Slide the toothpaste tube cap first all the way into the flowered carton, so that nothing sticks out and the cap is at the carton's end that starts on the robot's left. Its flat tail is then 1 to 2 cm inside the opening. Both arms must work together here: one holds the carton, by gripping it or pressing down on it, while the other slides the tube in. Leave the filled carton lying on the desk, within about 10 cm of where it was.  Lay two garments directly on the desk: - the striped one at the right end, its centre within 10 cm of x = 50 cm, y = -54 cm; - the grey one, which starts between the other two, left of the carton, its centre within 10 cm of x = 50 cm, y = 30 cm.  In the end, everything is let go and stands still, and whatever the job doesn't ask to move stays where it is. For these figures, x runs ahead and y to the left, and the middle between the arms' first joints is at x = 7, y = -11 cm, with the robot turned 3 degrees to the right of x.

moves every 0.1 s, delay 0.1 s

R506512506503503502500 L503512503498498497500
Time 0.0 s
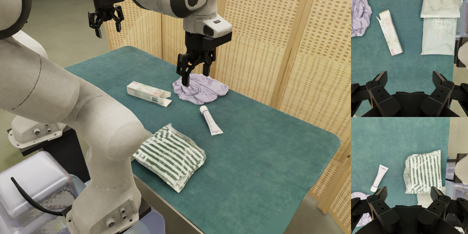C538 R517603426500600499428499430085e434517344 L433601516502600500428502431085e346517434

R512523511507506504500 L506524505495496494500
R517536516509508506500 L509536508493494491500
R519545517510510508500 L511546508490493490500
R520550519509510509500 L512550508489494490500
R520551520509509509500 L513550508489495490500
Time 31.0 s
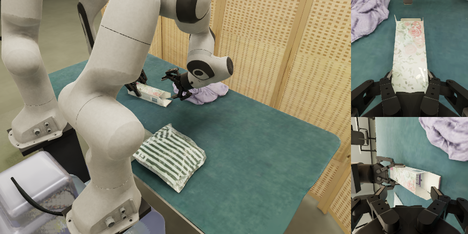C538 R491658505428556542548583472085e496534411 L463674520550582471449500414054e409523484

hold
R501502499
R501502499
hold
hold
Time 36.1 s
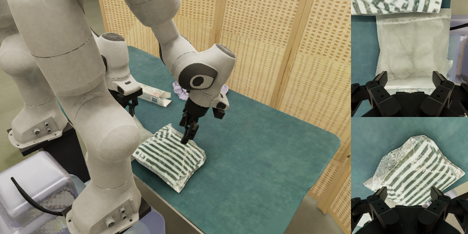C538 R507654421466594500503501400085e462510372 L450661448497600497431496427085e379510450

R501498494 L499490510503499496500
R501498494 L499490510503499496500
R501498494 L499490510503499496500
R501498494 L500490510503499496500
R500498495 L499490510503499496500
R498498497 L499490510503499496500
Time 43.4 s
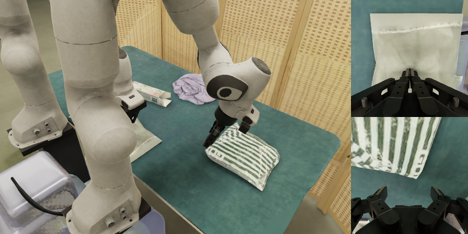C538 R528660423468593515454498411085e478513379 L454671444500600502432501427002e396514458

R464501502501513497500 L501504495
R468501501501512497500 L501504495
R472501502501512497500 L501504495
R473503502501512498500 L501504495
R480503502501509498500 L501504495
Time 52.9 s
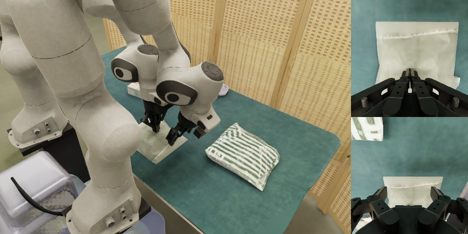C538 R505661424475594524432500427085e461510372 L482668445503600499433501426007e409519464

R496506502 L458481531495501491521
R494509502 L453488535494501489540
R493512503 L451492537495501488528
R492515503 L452493536496501488540
R492517503 L452493535495501487532e466490473
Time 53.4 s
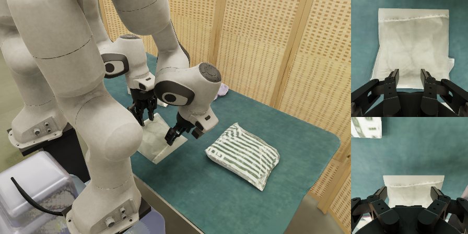C538 R503661425476594525431501428085e462510373 L472665453512598488433499426048e398514461

R492520503498498500500 L457498533495501487531e476493482
R493522503498498500500 L460503531495501487519e485495491
R494525504498498501500 L468509523497501490511
R496526504498498501500 L477514516498501492500
R498525506 L485516510500501495500e518507516
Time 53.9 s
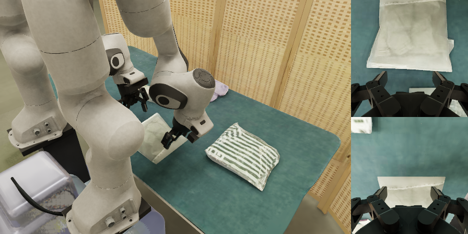C538 R500667425476594525431502428085e466511378 L462666461522596482433501426085e396513459

R500524507 L494517505
R501521508 L502516501
R501519508 L505514500
R501517508 L505513500
R501516508 L504512500
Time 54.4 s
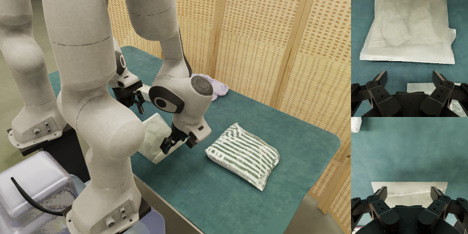C538 R499673425476594524431501428085e472513385 L458672463525595481433503426085e402516464

R501516508 L504511500
R501513508 L504508499
R502511507 L503505498
R502508507 L503502498
R502506507 L502500498
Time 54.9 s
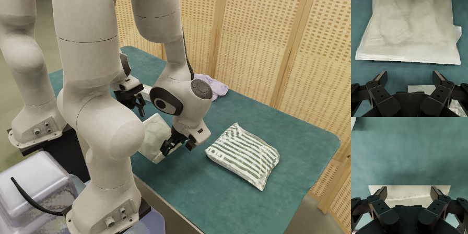C538 R499676425476594524431500427085e475514389 L459675463524595481433502426085e406518468

R502505507 L502498499
R502505507 L502498499
R501505507 L502498499
R501505506 L502498499
R501505504 L502498499
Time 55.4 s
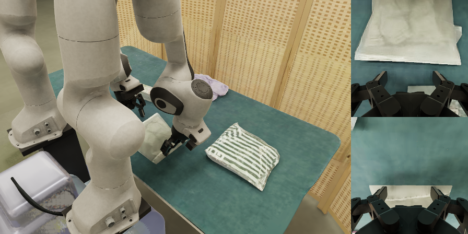C538 R499676426476594524431500427085e476515389 L459675463524595481433502426085e407518468

R501504504 L502498499
R501504504 L502498499
R501504504
R501504504
R501504504
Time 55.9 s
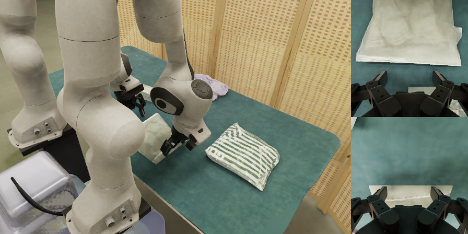C538 R499676426475594523431500427085e476515390 L459675463525595481433503426085e407518468

R501504504
R501503504
R501503503
R501503502
R501502501
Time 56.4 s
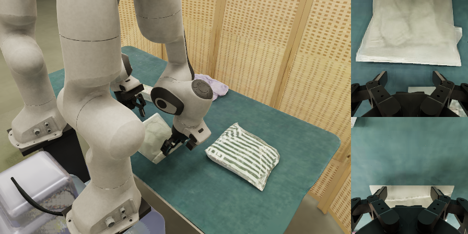C538 R499677427475594523432500427085e477515391 L459675463525595482433503426085e407518468

hold
hold
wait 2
R494501507 L508506493
R487502512 L517512487
R482502516 L522513483500501500500
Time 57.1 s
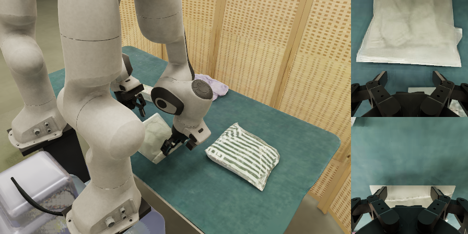C538 R499677428475594524431500427085e477516392 L461675462526595482433505426085e408519468

R480502517 L522513481
R484501515 L518511484
R487501512 L514507488
R488499511 L514501489
R486497513 L515497487
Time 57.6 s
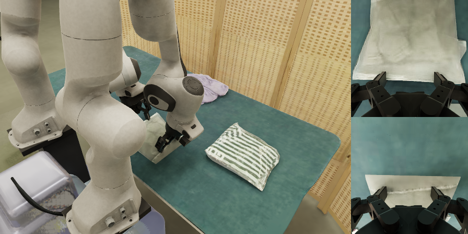C538 R494678432477595523432501426085e475516394 L465677458525595484432505427085e413522468

R486489513 L515489486497500499500
R486482513501501503500 L516482486496500499500
R486470513501501503500 L516471485495500498500
R485457513501501503500 L515463484494499497500e449472474
R484446511502502503500 L513456483493499497500e433465443
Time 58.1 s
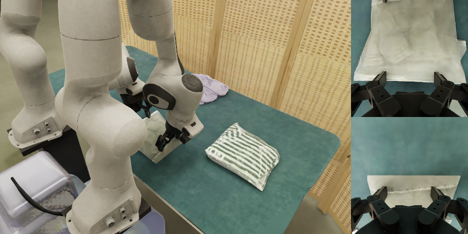C538 R496676433478595520433501426085e472515390 L466672459523596486432506427085e409520470

R480439508503502504500 L510449481494499498500e420463413
R475449505504502506500 L505451478495500499500e426466414
R472462503503502507500 L503455477e436473427
R473475502502502507500 L503465476
R474485502500502507500 L506478477
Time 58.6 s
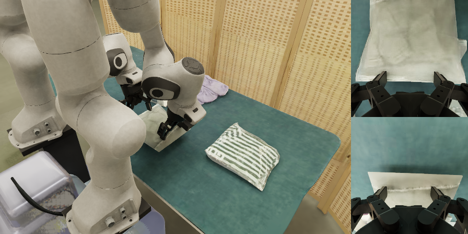C538 R497663435480595524433505426085e462510378 L467663459526595484432506427085e396513459

R476490503499501507500 L508487478496500501500
R477492503499501507500 L510492479496500501500
R478492504499501506500 L511493480496500501500
R478492504499502506500 L511492480496500501500
R478491504499502506500 L511492481496500501500
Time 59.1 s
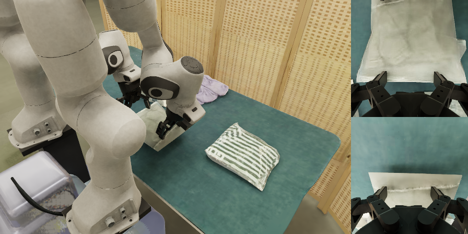C538 R496662434480595524433505426085e460510376 L466661459526595485432506427085e391512455

R478491504499502506500 L511492481496499501500
R478491505499501506500 L511492481496499500500
R479491505499501506500 L511492481496499500500
R471487517499501506500 L504488493496499500500
R464484529499501506500 L496484504496499500500
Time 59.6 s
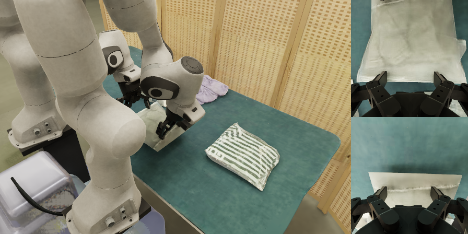C538 R496662434480595524433504426085e460510376 L466661459525596485432506427085e390512454

R458480540499501506500 L490481516496499500500
R454477549500501506500 L486477524496500500500
R453478552500501506500 L485477527497500499500
R452480551500501506500 L485479527
R453484551499502506500 L485483526
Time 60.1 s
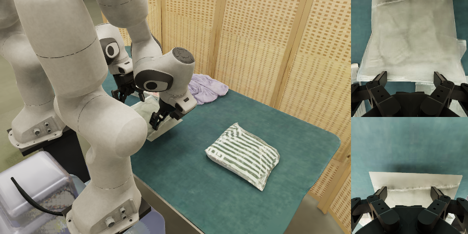C538 R489659445479595524433504426085e458510377 L459659470525595483432505427085e384511450

R453488550499502506500 L485487526
R453492551498502505500 L485490526497500501500
R454496553498502505500 L484491526496500501500
R454498554498502505500 L484492526496500501500
R455498554498501505500 L484493526496500501500
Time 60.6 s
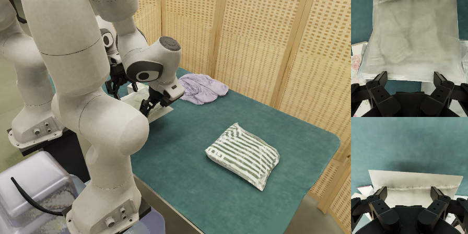C538 R479656460479595525433504426085e458511381 L450657485526595485432507427085e379511447

R455498554498501505500 L484493525496500501500
R456498554498501505500 L484493525495500501500
R456498554498501504500 L483493524495500501500
R456497554498501504500 L483493524495500501500
R457497555499502503500 L484494524494500501500
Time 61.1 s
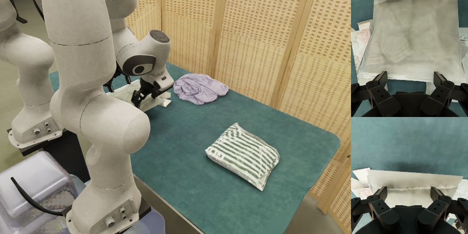C538 R469657475477594524433503426085e461513390 L440657501526596486432508427085e379510451

R458497555499502503500 L486494524494500501500
R459497554499502503500 L486495524494500501500
R460498554499502503500 L487498524493500501500
R460498554500502502500 L487500523492501501500
R461497555 L487502523492501501500
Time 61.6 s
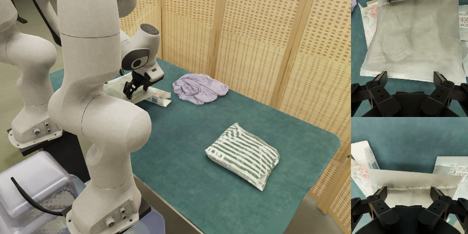C538 R458657490476594523433501426085e464516400 L430654517527596489433510427085e378510454

R461497555 L486505523491501502500
R462496556 L486506522491501502500
R463495556 L486507521491501502500
R463495556 L486507521491501502500
R463494556 L485507521490501502500
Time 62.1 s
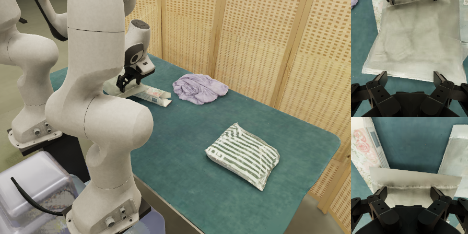C538 R449658506476594523433501426085e464522410 L421653533527596489433510427085e378510463

R463493556 L485508520490501501500
R463492555 L485508520490501501500
R463491555 L485508520491501502500
R463492555 L485509519491501502500
R464492555 L485510519491502502500
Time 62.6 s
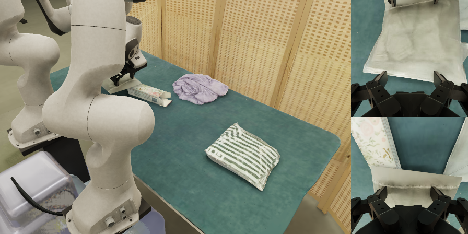C538 R439659521475594523433501426085e461528419 L412653548527596489433510426085e377512474

R465495555 L486514518491502501500
R465498554 L486519518491502501500
R467503553 L487524517491501502500
R467507553 L488528516491501502500
R469510552 L489530515491501502500
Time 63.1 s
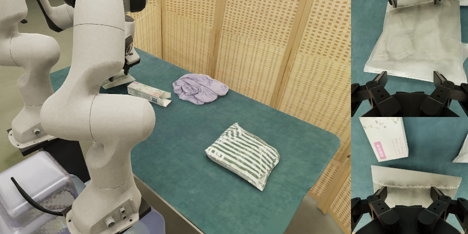C538 R430663535475594523433500425085e457538429 L403656563527596489433510426085e376515486

R469510552 L490531515491502501500
R474511545 L494533508491502501500
R479512538 L498535501492502501500
R486513528 L503537492492502501500
R490513521 L507538487492501501500
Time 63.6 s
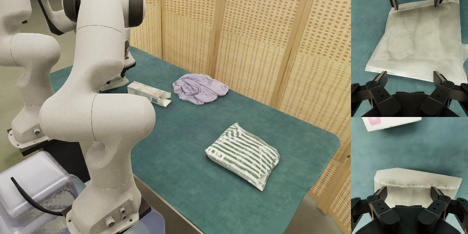C538 R423673546474594522434499425085e454550438 L396666574527596487433509426085e374521500

R494506517501503500500 L507531485493501501500
R496503514501503500500 L507524484493501501500
R497501512501503500500 L507517485494501501500
R498500510502503499500 L506513485494501501500
R504499504502503499500 L500509490494501501500
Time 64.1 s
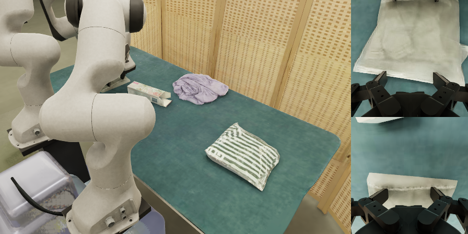C538 R422678547474594521434499425085e453554440 L396674575526595486433507426085e374526507

R509497498502503499500 L494507495495501501500
R515496492 L488505500495501501500
R520494486 L483503504495501501500
R522484483 L481494504494501501500
R522474480 L480485504495502501500
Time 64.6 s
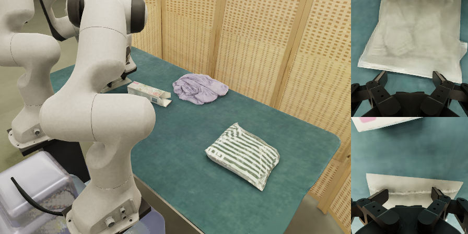C538 R424679547474594524432500427085e455554440 L394674577527595485434507426085e374527508

R522461480 L482474502496502502500
R520450481 L484465499496502502500
R515440482 L486455495496502502500
R511435482 L487448491496502503500
R509433481 L487445489497501503500
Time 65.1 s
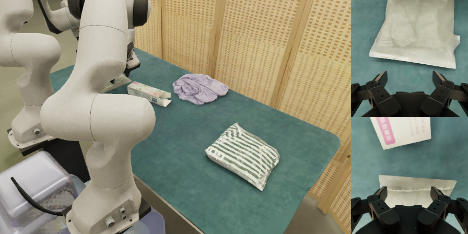C538 R429670545475593525431501428085e457547436 L390666582528595484433508426085e372525506

R509434481 L487445488497500504500
R508450481 L488461486496500504500
R508466482497500499500 L489477485496500505500
R507481483497501499500 L489491485495499505500
R507489485497501499500 L490499484495499505500
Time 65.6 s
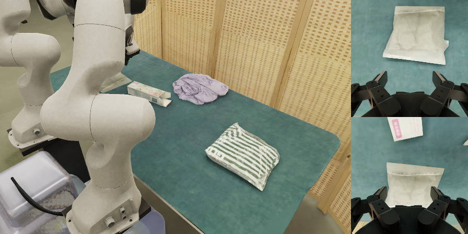C538 R430654544474593525433502426085e457538429 L389650583529595485432509427085e372520497

R507490487497501500500 L490501484495499505500
R507488489 L490501485495499505500
R507487490 L490501485495499505500
R506487490 L490501485495500505500
R505487490 L490501485495500505500
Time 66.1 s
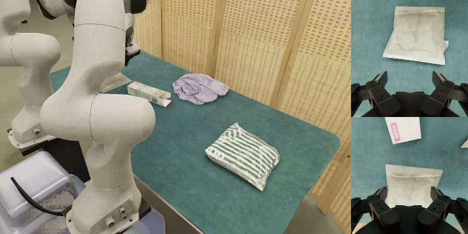C538 R430655543474593525433501426085e458537429 L389650583529595485432509427085e372520497

R505487490 L490501485495500504500
R505487490 L490500485495499504500
R505487491 L490500485495499504500
R505489492 L490500485496499504500
R503492494 L490500485496500504500
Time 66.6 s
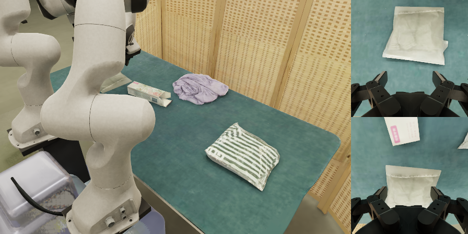C538 R431653542474594523433500426085e458536428 L389650583529594485432509427085e372520497

R501497495 L491500485496500504500
R500499497 L491500485496500504500
R500500497 L491500485496500504500
L491500485496500504500
L491500485496500504500
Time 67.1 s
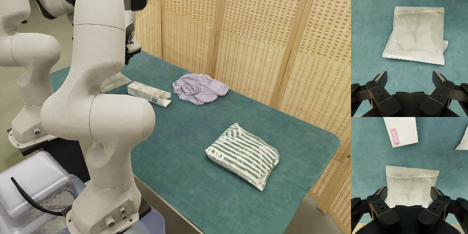C538 R431652541474594523433499426085e459535427 L389650583529594484432509427085e372520497

L492500487496499504500
L494499490497499503500
L497497493
L499496495
L500496496
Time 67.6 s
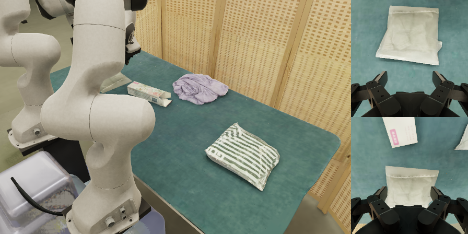C538 R431652541474594523432499427085e459535427 L387651580526595481432504427085e371520497

L500496496
L500496496
L500497497
L500498497
L501499498
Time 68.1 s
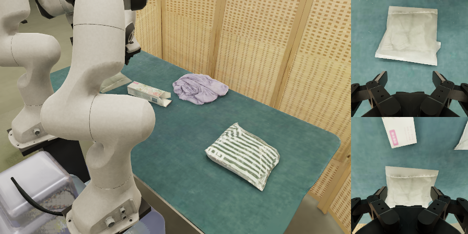C538 R431651540474594523432499427085e458535426 L386650580525595481432503426085e371519496

hold
hold
hold
hold
hold
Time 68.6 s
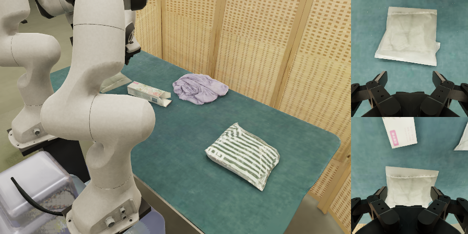C538 R431651540475594523432500427085e458535426 L387650579525595481432503426085e371519495

hold
hold
hold
hold
hold
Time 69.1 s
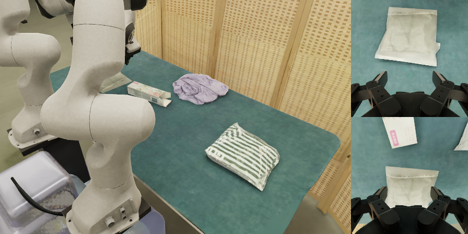C538 R431651540475594523432500427085e458535426 L387650579525595481432503426085e371519495

hold
hold
hold
hold
hold
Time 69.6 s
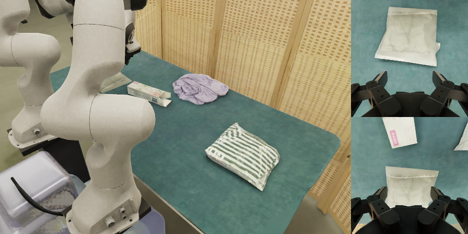C538 R431651540475594523432500427085e458535426 L387650579525595481432503426085e371519495

done
